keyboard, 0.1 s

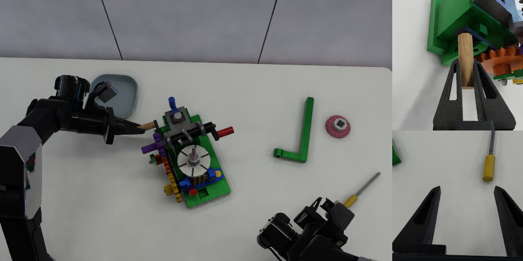R 310 838 141, 56 50 66, 76 0 -65, 58. L -141 815 334, 92 40 2, 28 -62 -73, 15. Camera 894, 0 93 38, 100 0 0

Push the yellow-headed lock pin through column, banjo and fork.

R> d2 f1 s1 e1 L> x15
